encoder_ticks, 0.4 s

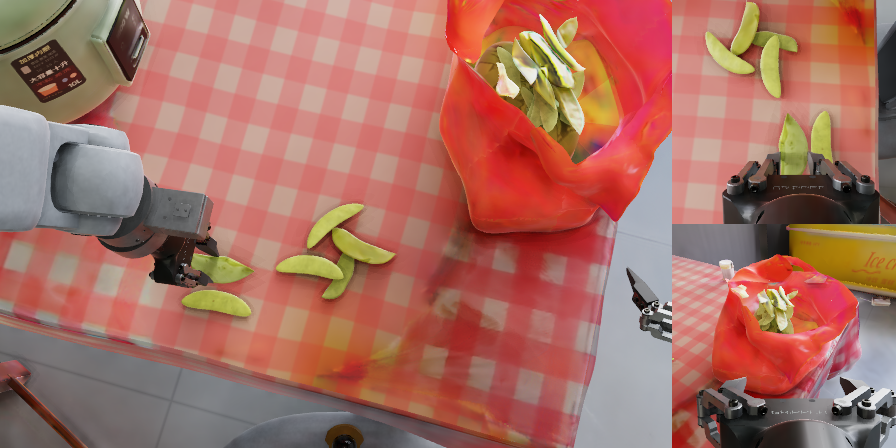R joints -121 73 71 136 21 -33 -38, 300 -338 177, 79 22 -58, 26 -96 -1, 102. L joints 137 53 -51 -112 -55 14 17, 321 164 29, -5 -25 -97, -98 19 0, 31. Camera 96 14 1021, 27 0 -96, 0 -100 0
675,2876,2861,3591,2285,1673,1619,102,3609,2652,1472,770,1425,2207,2241,31

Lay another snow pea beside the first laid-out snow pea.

675,2876,2861,3591,2285,1673,1619,102,3618,2654,1472,778,1427,2203,2236,28
